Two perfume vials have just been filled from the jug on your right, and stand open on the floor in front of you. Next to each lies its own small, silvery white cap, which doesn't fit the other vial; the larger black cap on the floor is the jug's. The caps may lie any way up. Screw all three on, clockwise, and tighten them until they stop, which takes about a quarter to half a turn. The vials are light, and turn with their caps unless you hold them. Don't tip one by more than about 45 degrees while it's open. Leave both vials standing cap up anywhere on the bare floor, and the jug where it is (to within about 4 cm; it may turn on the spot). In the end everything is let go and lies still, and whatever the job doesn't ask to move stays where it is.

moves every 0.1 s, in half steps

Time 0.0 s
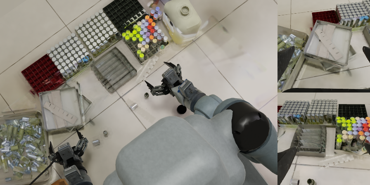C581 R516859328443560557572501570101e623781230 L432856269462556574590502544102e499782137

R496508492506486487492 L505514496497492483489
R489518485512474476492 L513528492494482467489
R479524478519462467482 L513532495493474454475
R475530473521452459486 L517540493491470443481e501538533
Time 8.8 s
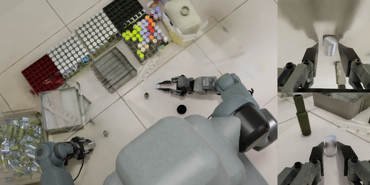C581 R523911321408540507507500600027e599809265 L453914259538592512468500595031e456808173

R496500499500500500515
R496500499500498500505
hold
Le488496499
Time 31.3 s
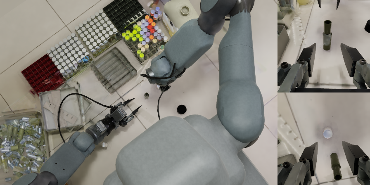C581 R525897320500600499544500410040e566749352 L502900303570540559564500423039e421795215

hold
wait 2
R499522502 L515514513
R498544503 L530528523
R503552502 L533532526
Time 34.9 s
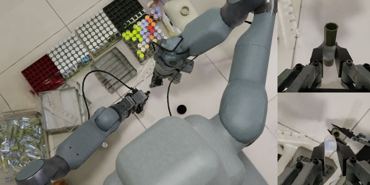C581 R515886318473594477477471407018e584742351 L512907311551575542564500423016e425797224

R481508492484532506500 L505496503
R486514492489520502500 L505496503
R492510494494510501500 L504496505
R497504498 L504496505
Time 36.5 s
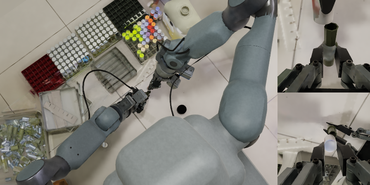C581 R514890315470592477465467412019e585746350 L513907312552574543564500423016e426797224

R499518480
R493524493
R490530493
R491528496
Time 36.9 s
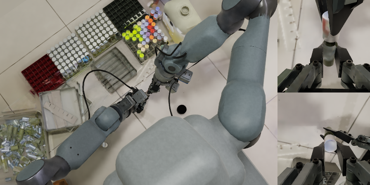C581 R513895312470592476465466412019e581750350 L513907312552574542564500423016e426797224

R491524496
R494514498
R499506502 L505494503
R502504504495516497490 L508492506
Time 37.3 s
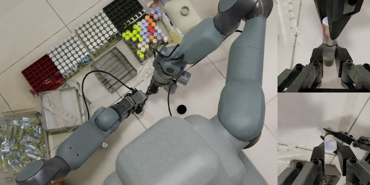C581 R512897311470592476463465414018e580752350 L512908311551575542564500423016e426797224

R502504504490530493490 L508492506
R502504504485548487490 L508492506
R502504504481564482490 L508492506
R504504505478574480490e541526480 L507494505
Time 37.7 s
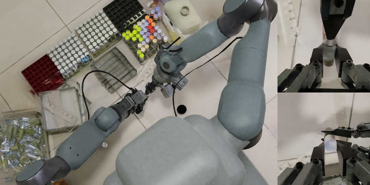C581 R512897311470592476429462441018e584755348 L512908311551575542564500423016e426797224

R504504505473580479490e545528478 L507494505
R502504504472584478490 L505494503
R502504504474584477490 L505496503
R503504502473582479490 L503496502
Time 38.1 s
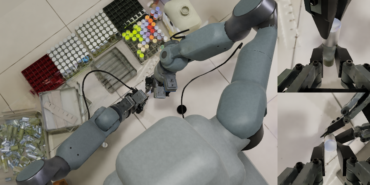C581 R512897312471592475405471504018e592759344 L512907311551575542564500423016e426797224

R502504501473582479490
R500504503473584479490
R499502502473584479490e537528472
R500502500473582479490e536530469
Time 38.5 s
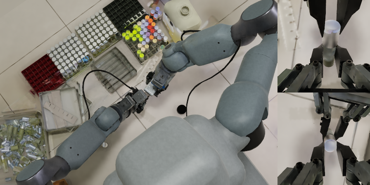C581 R512897312470592475424493565018e598763339 L513907312552574543564500423016e426797224

R500502500473584479490
R500502500473584479490
R500502500473582479490
R498502499473582479490
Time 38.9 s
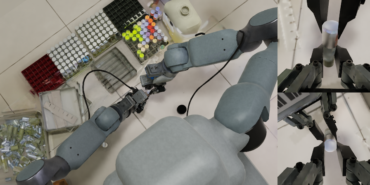C581 R513897312470592474480520596018e603768334 L513907312552574543564500423016e426797224

R498502499474584477490
R498502499474584477490
R500500500473582479490 L498504499
R497500500473582479490 L497506498499500502505
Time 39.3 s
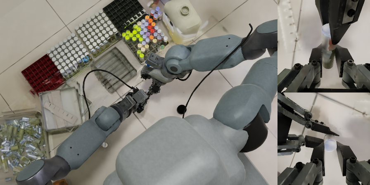C581 R513897312470592475544537582018e608773328 L513906312552574543563500423018e426797224

R497500500473584479490 L495506497
R496500499473584479490 L494506498
R496498499473582479490e506510487 L495506497
R494498501478568482490e503506492 L494506498
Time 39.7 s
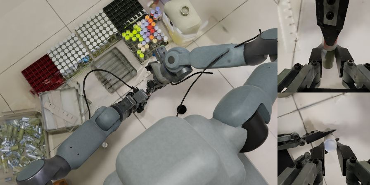C581 R513898311469592475587538531018e611776323 L513906312552574543563500423018e426797224

R494498501485554487490 L494504498
R494498501492528494490 L494504498
R497498500498506499490 L495504497
L497504498
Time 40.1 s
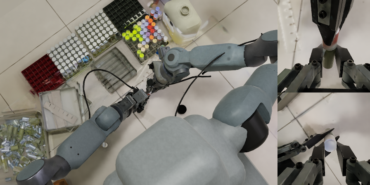C581 R513898312469592476593535513018e611777322 L513906312552574543563500423017e426797224

L497504498
L497504498
L497502498
L497502498
L497502498
L497502498
L497502498
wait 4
R499500502499500502517 L498502499500498500490
R499500502499500502517
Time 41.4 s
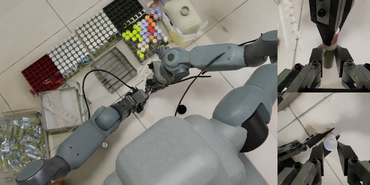C581 R512897312468592475593536513026e612776322 L512907312551575543564500423017e426797224

R513472509500500500519
R527446517501500498510 L508496503
R540458501514472498513 L509494504512500486490
R550482477524444497510 L510492507523500474490
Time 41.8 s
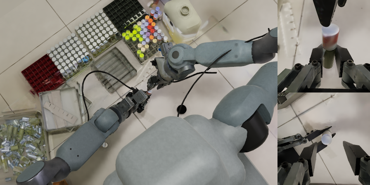C581 R518890313473594478590533528045e615770323 L515905313557567547563500423017e426798222

R561498455525434496516 L495506497524500473490
R565504455528430495512 L490508498525498471490
R567510454526428494513 L491510499521498473490
R569514450522428493507 L494512498517498480490
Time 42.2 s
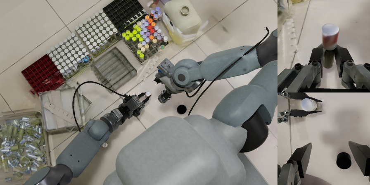C581 R531891306485598488563519575061e617767324 L515904313569544557563501423017e431802218

R572522453518428488500 L493514503510498490490
R574528454516430484500 L494520501
R559530461514440488500e476504520 L498510503501500498520
R551530465510448490500e468500529 L502502501501500498520e511508491
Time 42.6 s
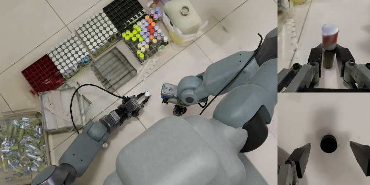C581 R543896298497600497522504598063e615767326 L514907313571540558563501423026e435805219

R539524479509462491500 L499500502500498500515e508506489
R534518487505476493500
R521510495502488497500 L483488486
R513506502 L466476472
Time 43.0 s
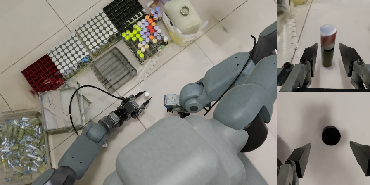C581 R547899295500600499507501600063e611767329 L512906310570541559564501423035e433804215

R507504505e476490524 L450458463500500500505
R505504503e469488530 L452438464501500498505
R507504507 L468434473e452468442
R509504504 L481438482e466472452
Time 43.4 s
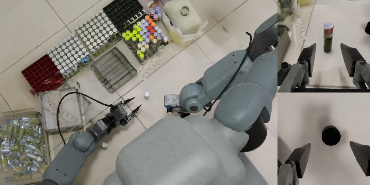C581 R548899295500600499506501600063e608766332 L502896303570541559564501423039e422797205

R505502503 L492450490
Re468488529 L493466493
Re469488527 L497480500
R501500506 L499490504
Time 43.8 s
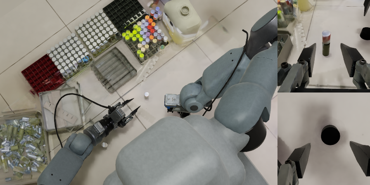C581 R548899295500600499506500600063e605765335 L501891301570540559564500423039e419794201

L499496504
L498498503
L498498503
hold
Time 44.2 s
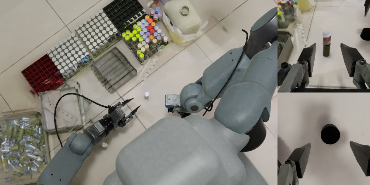C581 R548899295500600500506500600063e605764335 L501891302570540559564500423039e419794201

hold
hold
hold
hold
R502522501
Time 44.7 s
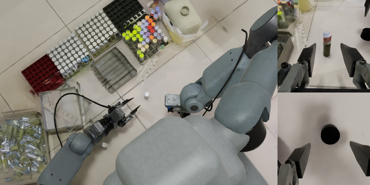C581 R548900295500600500507500600063e604765335 L501891302570540559564501423039e419794201

R502546501
R506552502501500498496
R509548501e461522510
R506536499e462514512
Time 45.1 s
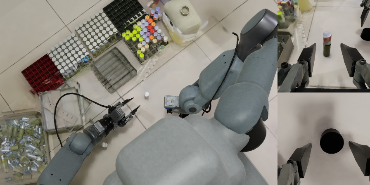C581 R548909295500600500507500600060e599769336 L501891302570540559564501423039e419794201

R505526503
R503514502
R503504500
R503502495
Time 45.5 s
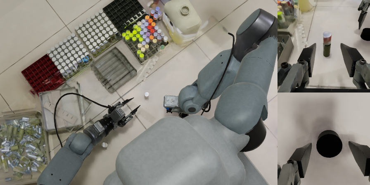C581 R548911296500600501507499600060e596770336 L501891302570540559564501423039e419794201

R503500495
R503500495
R503500495
R502500497
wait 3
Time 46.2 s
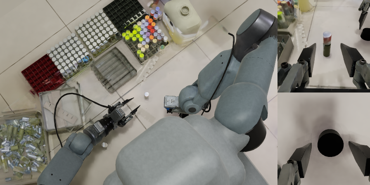C581 R548912296501600500507500600060e596770336 L501891302570540559564501423039e419794201

R501500498500498500460
R500500500500498500460
R500500500500500500460
R499502502500500500469e476496513
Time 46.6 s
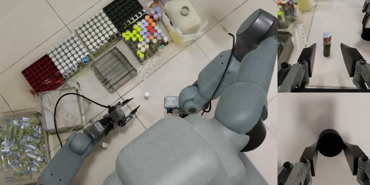C581 R549912295501600500506500600039e596770337 L501891302570540559564501423039e419794201

R499502502500500500469e471494517
R498500506503498500469
R497468508502488501490
R499436502500474500490
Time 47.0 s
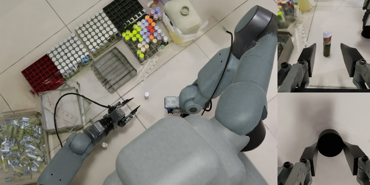C581 R549908296501600501499499600039e594766340 L501891302570540559564501423039e419794201

R495414518498452499490e482422543
R492406529497436500490e466400552
R493418551502434501490
R501432552498436499490
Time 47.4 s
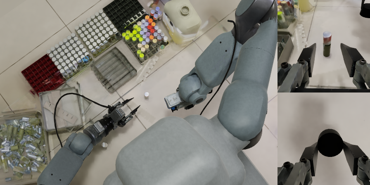C581 R547891303500600500455500589039e589748348 L501891302570540559564501423039e419794201

R499432560500434497490
R498428569501428498490e412368536
R500424570500424500490e397356525
R507422581502422497490
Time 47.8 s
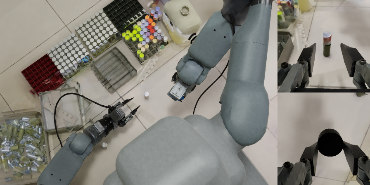C581 R544877316498600500414499551039e574724353 L501891302570540559564501423039e419794201

R511420581503424495490
R509420582502424497490
R510422583501424496490
R512422587503424495490e473392462
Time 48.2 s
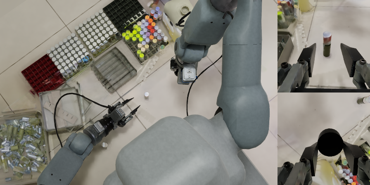C581 R542862330498600499400498493039e561700349 L501891302570540559564501423039e419794201

R511430596505424496490e492412463
R508440596502426497490
R508452601502426497490
R509460602505428496490e508466481
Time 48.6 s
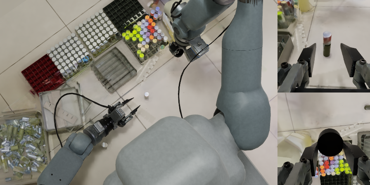C581 R540852347498600499423498436039e557688344 L501891302570540559564501423039e419794201

R511472603503428495490e525486493
R505478601501428498490
R505486608504428498490
R515492608503428495490e501516508
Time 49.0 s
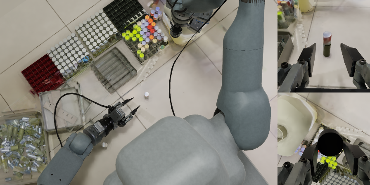C581 R538850365497600499473498404039e558689344 L501891302570540559564501423039e419794201

R515494608503430495490e509522511
R508494611505432496490
R508500583505440496490
R518504559503452495490e501520508
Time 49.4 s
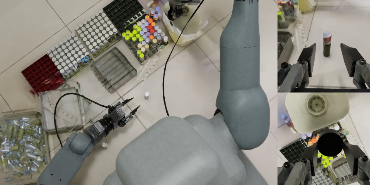C581 R536851381498600499525499403039e557694347 L501891302570540559564501423039e419794201

R524506532502468494490e523516509
R517502521502482497490
R514496512502494497490
R518492513
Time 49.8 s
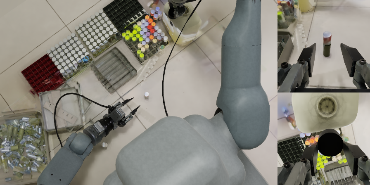C581 R537854382498600498539499408039e559697348 L501891302570540559564501423039e419794201

R520490514503504495490
R518490513503504495490
R519490511503504495490
R513490509e508494499
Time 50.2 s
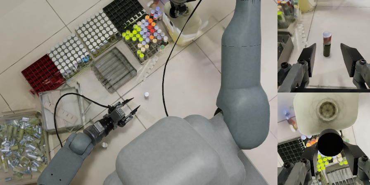C581 R538853384499600500538500407039e559697348 L501891302570540559564501423039e419794201

R508494506
R503498502
hold
hold
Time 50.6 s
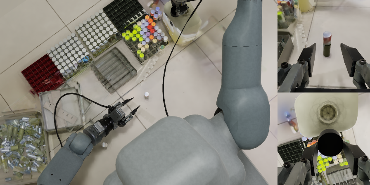C581 R539853384500600500537500407039e560696348 L501891302570540559564501423039e419794201

R520502509500500500508
R537506516
R548508522
R545510519e557520506
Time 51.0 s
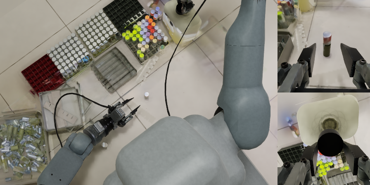C581 R546853387500600500538500407039e563698348 L501891302570540559564501423039e419794201

R532516513e556526507
R511520508
R500522503
R502524501
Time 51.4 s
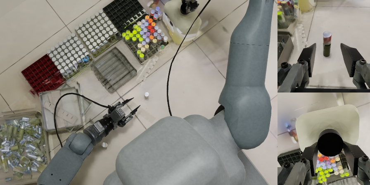C581 R549857388500600500537500407039e569702350 L501891302570540559564501423039e419794201

R499526502e517528507
R499524502e517528507
R498516503499518502500
R498506503499532502500
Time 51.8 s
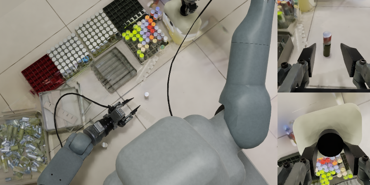C581 R549860388500600499532499405040e571706351 L501891302570540559564501423039e419794201

R498506503502550501500
R499506502502564501500
R499506502502572501500
R498506503500576500500
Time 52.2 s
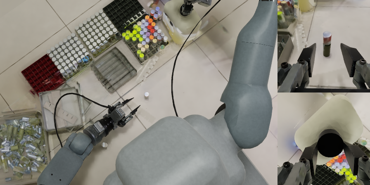C581 R549861388499600500486500401039e577708350 L501891302570540559564501423039e419794201

R498506503500576500500
R498506503502576501500
R499506502502574501500
R499506502502574501500e504508501
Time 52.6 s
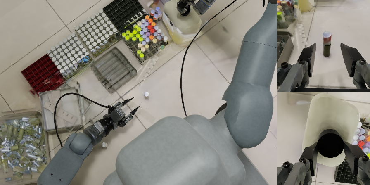C581 R549861388499600500428500431040e585713350 L501891302570540559564501423039e419794201

R499506502500576500500e493502503
R502504501500576500500
R500504500500576500500
R499504502500576500500
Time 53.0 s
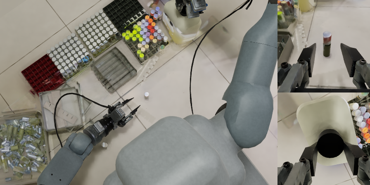C581 R549862388500600501401500483040e585714350 L501891302570540559564501423039e419794201

R499504502500570500500
R499504502500564500500
R499504502500548500500
R499506502502534501500
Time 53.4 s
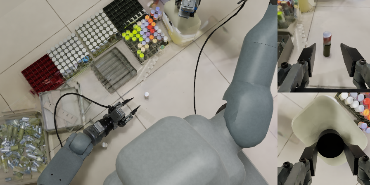C581 R548863388500600500403500525040e586715350 L501891302570540559564501423039e419794201

R500508503502524501500e516516499
R499506502500516500500e513514499
R499502502500516500500
R502500501500516500500
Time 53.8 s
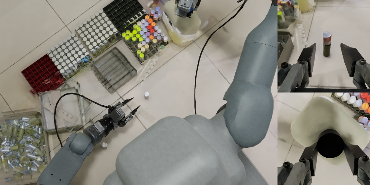C581 R548863388501600500407500538039e588717350 L501891302570540559564501423039e419794201

R500500500502508501500
hold
hold
hold
